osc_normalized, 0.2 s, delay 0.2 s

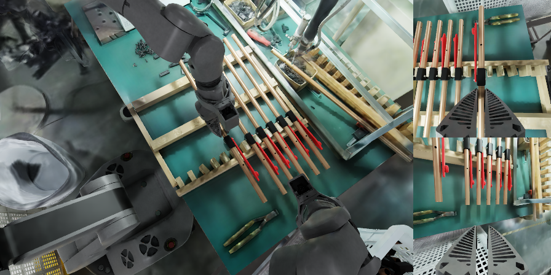R 606 -340 171, 36 -1 -93, 93 -2 36, 26. L 520 -27 116, 5 -26 -96, -100 3 -6, 15. Camera 353 -215 850, 15 25 -96, 86 -51 0

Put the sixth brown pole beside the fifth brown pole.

[0.000, 0.000, 0.000, 0.000, 0.000, 0.000, 0.56, 0.032, -0.009, 0.001, 0.000, 0.000, 0.000, 0.82]
